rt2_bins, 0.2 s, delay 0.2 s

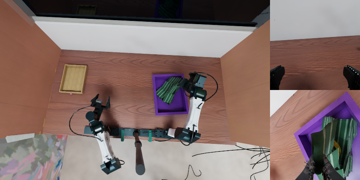R 388 -309 263, 56 20 -80, -37 -81 -46, 11. L 258 266 226, 97 -21 -14, -20 -98 2, 81. Camera 73 19 1164, 26 1 -97, 4 -100 0

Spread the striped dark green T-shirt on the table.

0 130 128 147 135 116 128 255 129 129 132 128 127 125 44
